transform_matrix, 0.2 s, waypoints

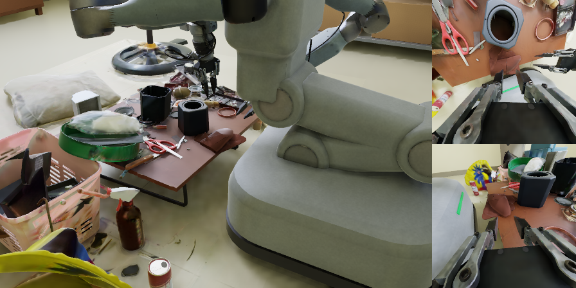R 150 -171 50, 29 87 -40, 95 -32 0, 37. L 215 -41 177, -7 -12 -99, -35 -93 14, 27. Camera -356 1030 709, 39 -76 -52, -89 -46 0
right matrix: 0.125 0.948 0.294 0.150 0.378 -0.319 0.869 -0.171 0.917 0.002 -0.398 0.050; gripper: 0.037
left matrix: 0.934 -0.351 -0.068 0.215 -0.357 -0.926 -0.120 -0.041 -0.021 0.136 -0.990 0.177; gripper: 0.027

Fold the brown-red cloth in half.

done
